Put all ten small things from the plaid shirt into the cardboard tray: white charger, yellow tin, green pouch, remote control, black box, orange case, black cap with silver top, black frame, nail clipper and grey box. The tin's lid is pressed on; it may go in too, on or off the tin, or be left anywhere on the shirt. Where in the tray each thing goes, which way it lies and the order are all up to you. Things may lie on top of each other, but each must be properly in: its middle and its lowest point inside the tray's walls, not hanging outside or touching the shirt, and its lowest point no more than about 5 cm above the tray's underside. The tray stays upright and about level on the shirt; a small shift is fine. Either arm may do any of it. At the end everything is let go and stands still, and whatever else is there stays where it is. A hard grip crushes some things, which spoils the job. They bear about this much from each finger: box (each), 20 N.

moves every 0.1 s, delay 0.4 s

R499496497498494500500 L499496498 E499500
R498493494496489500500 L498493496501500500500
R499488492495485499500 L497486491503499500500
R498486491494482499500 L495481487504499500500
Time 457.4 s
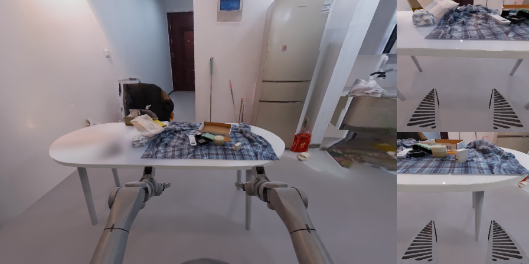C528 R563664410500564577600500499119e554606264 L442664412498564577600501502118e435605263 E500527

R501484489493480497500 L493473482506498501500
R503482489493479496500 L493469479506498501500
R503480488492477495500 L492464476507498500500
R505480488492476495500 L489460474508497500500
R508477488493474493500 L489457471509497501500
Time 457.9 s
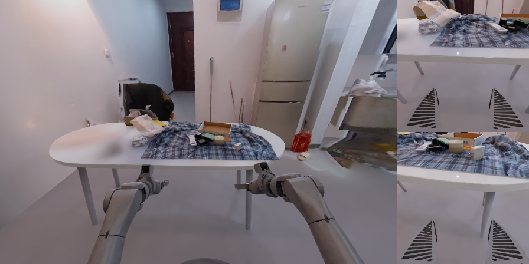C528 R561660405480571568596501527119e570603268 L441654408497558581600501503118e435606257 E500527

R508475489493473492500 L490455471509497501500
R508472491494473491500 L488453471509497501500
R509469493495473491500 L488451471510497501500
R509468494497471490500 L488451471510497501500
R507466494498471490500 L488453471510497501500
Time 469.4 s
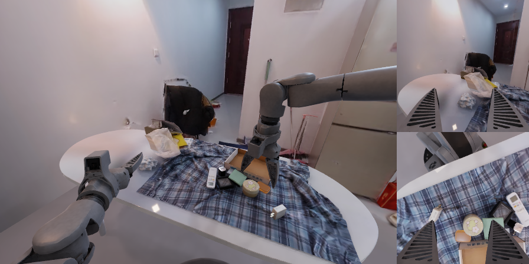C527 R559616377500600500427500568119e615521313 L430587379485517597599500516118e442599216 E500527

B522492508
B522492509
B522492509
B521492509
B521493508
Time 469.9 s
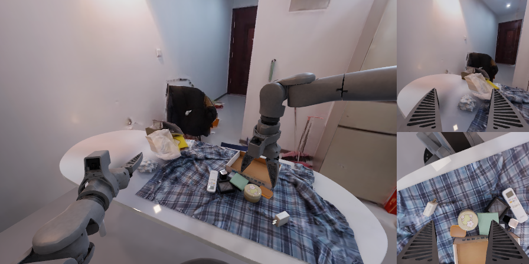C527 R558618367500600500426500568119e614524304 L430590369484517597599500516118e442601206 E500527

B521493508
B521493508
B522493508
B522493508
B522493509
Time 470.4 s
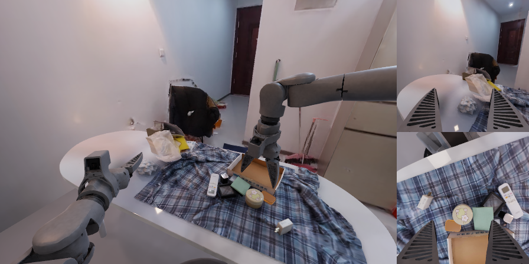C527 R559618373500600500426500567119e615523310 L430589375484517597599500516118e443601212 E500527

B522494509
B522494509
B522494508
B522494508
B522493508
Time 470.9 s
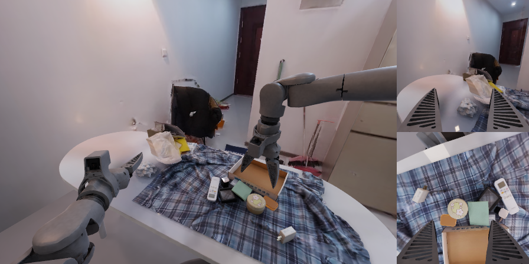C528 R554618376500600500426500567119e611524313 L426590378484517597599500517118e439602215 E500527

B522493508
B522493509
B522494509
B522494509
B522494508
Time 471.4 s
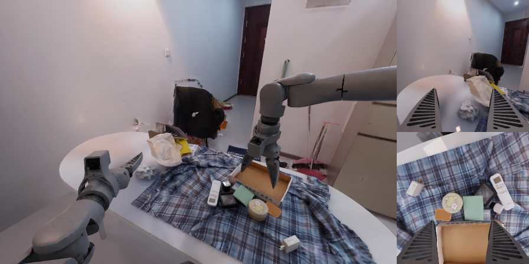C527 R560617372500600500426500568119e616523309 L432589374484517597599500516118e444600211 E500527

B522494508
B522493508
B522493508
B522493508
B517495506
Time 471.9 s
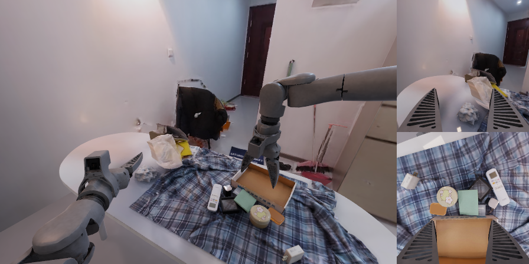C528 R559618373500600500426500567119e616524310 L431590374484517597599500517118e444601211 E500527

B512497504
B508498502
hold
hold
hold
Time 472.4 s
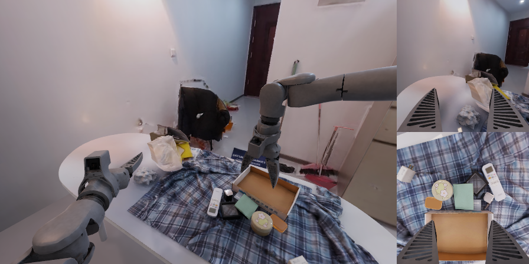C527 R558613373500600500426500568119e614518309 L430584374484517597599500516118e442596211 E500527

hold
hold
R499510497500500504465
R497521495500499508465
R496534489499498514482
R496542486498498517500e517518479
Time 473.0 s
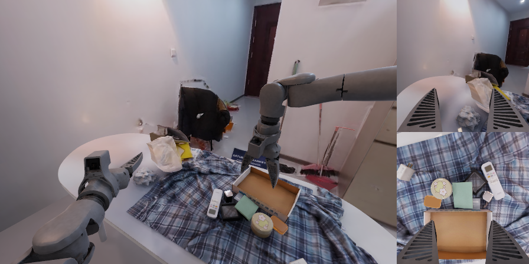C527 R558613372500600500426500568119e615520307 L430584374484517597599500516118e442596211 E500527

R498539485498498518500e516518479
R495528487499498518500
R497518489499499513500
R500513491498500507500
R500506496
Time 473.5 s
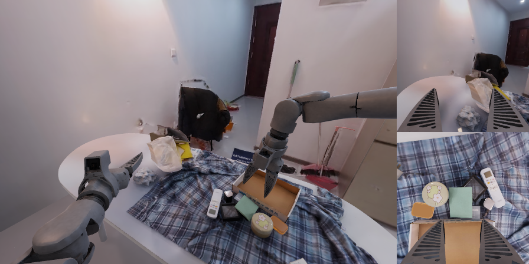C527 R556627368477597499426484566081e620525301 L430584374484517597599500516118e442596211 E500527

R499503497
R498501498
R498501498
R498501498
R498501498
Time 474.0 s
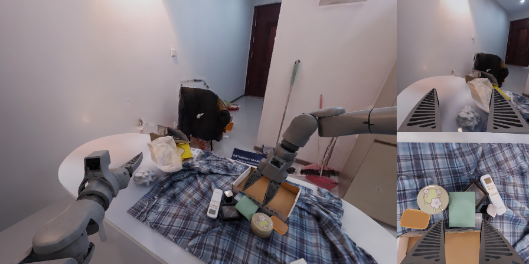C527 R555632366466594498428476565081e623530297 L430584374484517597599500516118e442596211 E500527

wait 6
R497507500
R494515499501500500500
R494522499
R495525498
R497519499
R500512500
R503506501501500498489
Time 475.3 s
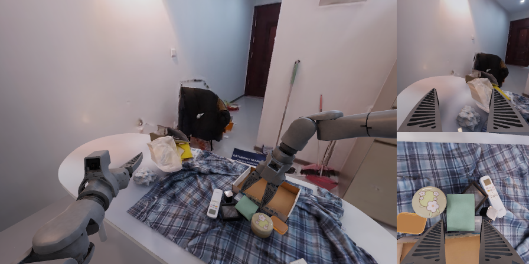C527 R552636365464593498429474565081e623532297 L430584374484517597599500516118e442596211 E500527

R504504501501500498489
R503503501500500499488
R503502502500500499495
R502501502
hold
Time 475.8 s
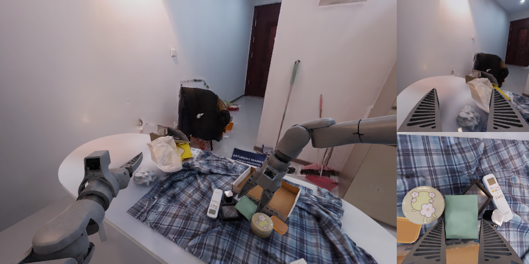C527 R550641364465594498428474565070e622533298 L430584374484517597599500516118e442596211 E500527

R500495501500500500506
R498490502
R497480503
R496471503
R497472505
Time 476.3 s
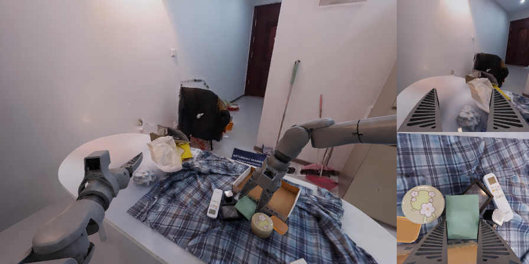C527 R551641365465594498428475565069e622533299 L430584374484517597599500516118e442596211 E500527

R498477505
R499487504
R499493503
R499496502
R498496502
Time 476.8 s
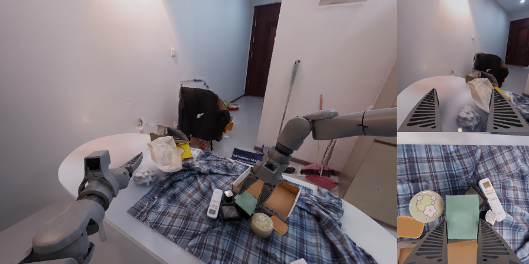C527 R550632364466594497428476565069e622530298 L430584374484517597599500516118e442596211 E500527

R498496502
R498496502
R499497502
hold
hold
hold
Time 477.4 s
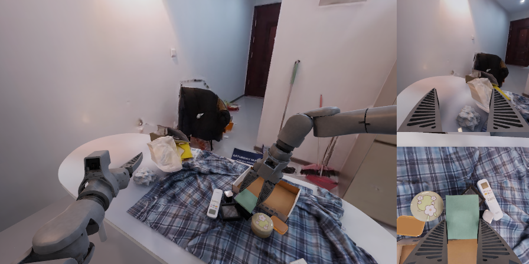C527 R550631365465594498428475565069e623529298 L430584374484517597599500516118e442596211 E500527

hold
R508499504500500498500
R516498507500500496500
R531497513501501493500
R543498518501501490500
R555500522501501488500
R560501524500501487500
R561501524500501487500
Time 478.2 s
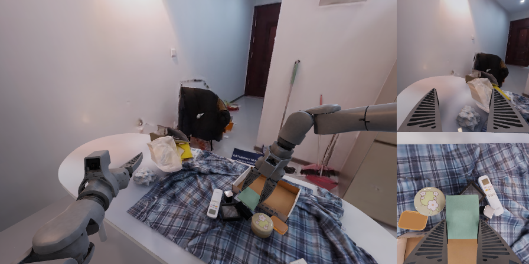C527 R556630368470595498428479566069e622529299 L430584374484517597599500516118e442596211 E500527

R559502523500501486500
R550510518500500488500
R541519513500500490500
R526532505499500494500
R512539500
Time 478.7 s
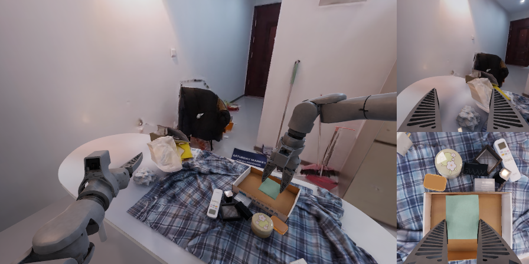C527 R584628381491600500427493568069e619528303 L430584374484517597599500516118e442596211 E500527

R505538496e493511506
R503533495e494508504
R500519498
R499512497
R501507496500499500514
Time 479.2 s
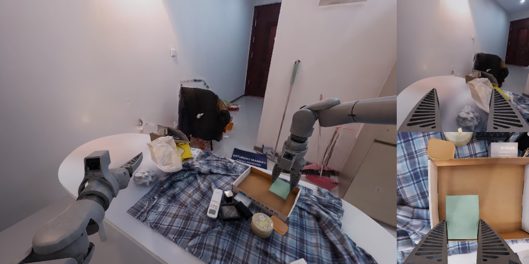C527 R596641385500600501427499569069e614531308 L430584374484517597599500516118e442596211 E500527

R502505496500499499511
R503504496499500499507
R503502499
R503502498
R500503497
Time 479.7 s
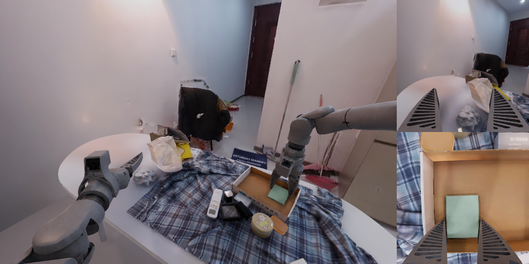C527 R595646385499600501427499568078e613533309 L430584374484517597599500516118e442596211 E500527

R501503497
R501502498
R501501499
hold
hold
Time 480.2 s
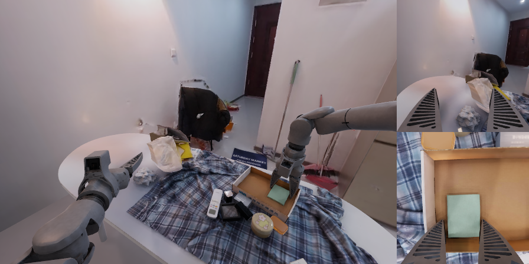C527 R596646385500600501427500569078e613533309 L430584374484517597599500516118e442596211 E500527

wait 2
R500491500
R500482500
R494470496501497500500
R490462493501494500500
R481467483501488500521
R473476473501482500521
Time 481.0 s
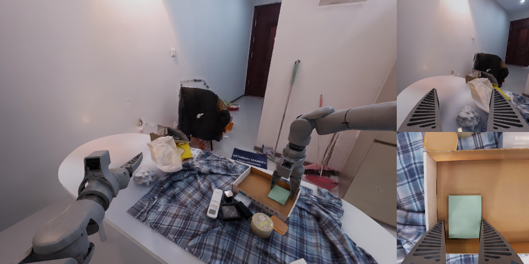C527 R596644384500600500427501568078e614531308 L430584374484517597599500516118e442596211 E500527

R462487461501476500513
R456493457501473500500
R452496454501472501500e508487489
R452496453501471501500e505487493
R456494459501474501500
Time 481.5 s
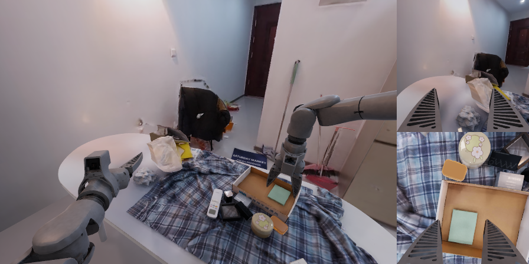C527 R585633371501600499412501548097e619524303 L430584374484517597599500516118e442596211 E500527

R460496463501476501500
R472498473501483500500
R480498481501488500500
R491498494501494500500
R497498501
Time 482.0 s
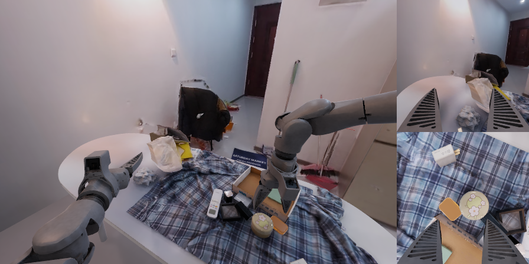C527 R563632348500600500400500503098e622520299 L430584374484517597599500516118e442596211 E500527

R499498504
R499498504
R499498504
R499498503
R499498502
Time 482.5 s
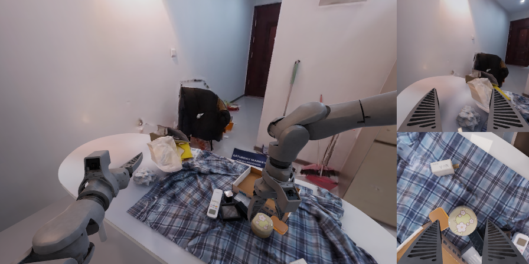C527 R558632343500600500400500493098e622519300 L430584374484517597599500516118e442596211 E500527

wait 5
R500508500
R500515500
R500521498
R501524497
R501519497
R501512496
R501507497499501500480
